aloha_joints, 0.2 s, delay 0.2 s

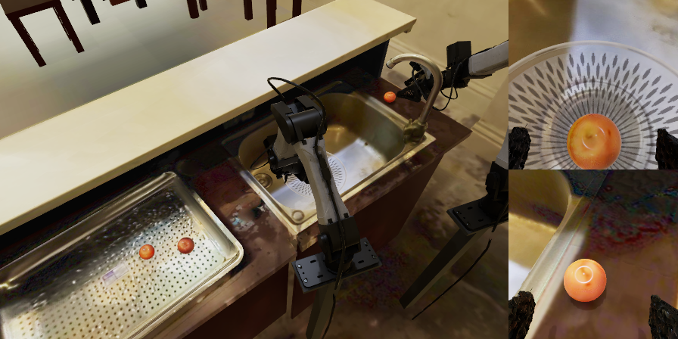R joints -18 117 70 -4 -43 -39, 487 -270 65, 65 49 -58, 59 -80 -2, 77. L joints 1 145 67 7 52 64, 408 104 -112, 22 -79 -58, -96 -28 2, 81. Camera -278 487 814, 62 -15 -77, -31 -95 -6
[0.021, 2.524, 1.170, 0.124, 0.901, 1.123, 0.86, -0.319, 2.043, 1.217, -0.071, -0.743, -0.678, 0.81]

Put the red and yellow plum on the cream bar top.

[-0.012, 2.648, 1.196, 0.274, 0.878, 1.064, 0.79, -0.319, 2.044, 1.217, -0.071, -0.743, -0.678, 0.81]
